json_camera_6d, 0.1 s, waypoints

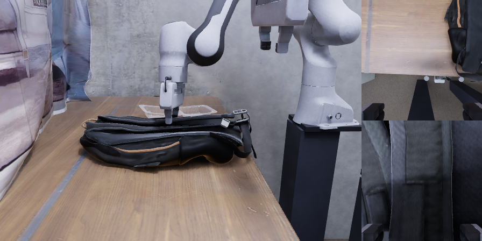R -27 -7 968, -3 99 12, 17 -12 98, 78. L 175 -142 595, 1 96 28, -5 -28 96, 78. Camera 341, 0 -96 -28
{"right": {"position": [-0.027, -0.007, 0.968], "rotation": [-0.985, -0.046, 0.166, 0.170, -0.118, 0.978], "gripper": 0.078}, "left": {"position": [0.175, -0.142, 0.595], "rotation": [-0.999, 0.020, -0.048, -0.052, -0.281, 0.958], "gripper": 0.078}}

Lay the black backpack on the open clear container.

{"right": {"position": [-0.027, -0.002, 0.968], "rotation": [-0.986, -0.044, 0.164, 0.168, -0.111, 0.980], "gripper": 0.078}, "left": {"position": [0.175, -0.142, 0.595], "rotation": [-0.999, 0.020, -0.048, -0.052, -0.281, 0.958], "gripper": 0.078}}
